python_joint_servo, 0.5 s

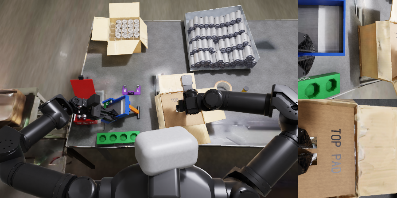R joints 65 -134 -58 -121 -153 15 -58, 435 -125 129, 33 4 -94, 13 -99 0, 10. L joints 95 104 70 -99 47 -3 -51, 406 216 83, 3 -75 -66, -100 -4 0, 6. Camera -38 29 1153, 46 2 -89, 1 -100 -1
right.servo_j([1.137, -2.337, -1.008, -2.111, -2.669, 0.264, -1.012])
right.gripper.move(0.010)
left.servo_j([1.655, 1.823, 1.227, -1.735, 0.819, -0.047, -0.884])
left.gripper.move(0.006)

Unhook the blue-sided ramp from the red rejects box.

right.gripper.move(0.021)
left.servo_j([1.655, 1.819, 1.226, -1.747, 0.814, -0.041, -0.867])
left.gripper.move(0.030)
